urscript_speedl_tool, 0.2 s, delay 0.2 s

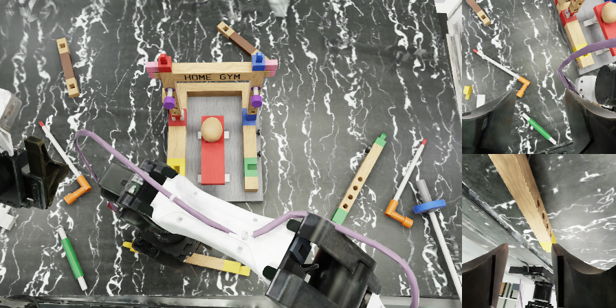R -51 745 76, 4 98 -21, 48 16 86, 50. L -259 556 189, 31 59 74, 94 -9 -31, 54. Camera 803, 2 94 34, 100 -2 0

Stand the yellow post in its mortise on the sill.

speedl(in_tool([0.062, -0.002, 0.010, -0.24, -0.09, -0.28]), a=5) # right
rq_move(113) # right
speedl(in_tool([0.000, 0.000, 0.000, 0.00, 0.00, 0.00]), a=5) # left
rq_move(101) # left
